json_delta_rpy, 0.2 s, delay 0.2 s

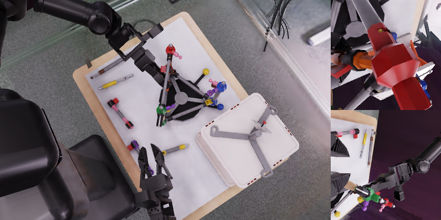R 276 -83 213, 30 92 -25, 92 -21 32, 27. L 457 96 148, 25 -87 -42, -39 -49 78, 19. Camera 270 -193 1102, 13 21 -97, 85 -53 0

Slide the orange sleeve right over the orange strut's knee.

{"right": {"grip": 0.30}, "left": {"position": {"x": 0.0, "y": 0.2, "z": -0.4}, "rotation": {"roll": 0.1, "pitch": -0.2, "yaw": -0.1}, "grip": 0.36}}
